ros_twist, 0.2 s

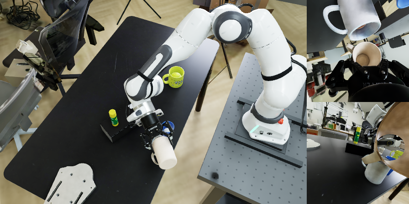R 347 354 146, -74 55 -39, -66 -68 32, 81. Camera 203 752 1156, 24 -50 -83, -90 -44 0

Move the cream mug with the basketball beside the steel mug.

twist: {linear: {x: -0.027, y: 0.041, z: 0.003}, angular: {x: -0.84, y: -0.69, z: -0.04}}
gripper: {position: 0.040}
